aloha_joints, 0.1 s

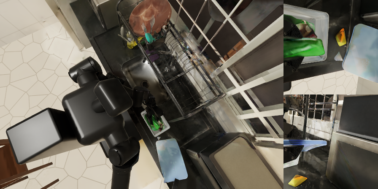R joints 48 -47 -53 -64 -58 60 91, 156 -577 251, 78 59 -22, -5 -29 -96, 11. L joints -14 6 -57 -113 -31 66 -65, 235 -179 138, -13 -63 -76, -99 0 17, 37. Camera 118 -183 1310, 12 21 -97, 87 -49 0
[-0.248, 0.106, -1.001, -1.977, -0.532, 1.153, -1.136, 0.36, 0.832, -0.818, -0.920, -1.121, -1.012, 1.048, 1.592, 0.10]

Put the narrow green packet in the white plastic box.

[-0.332, 0.049, -1.091, -1.890, -0.573, 1.157, -1.160, 0.00, 0.832, -0.818, -0.920, -1.121, -1.012, 1.048, 1.592, 0.00]
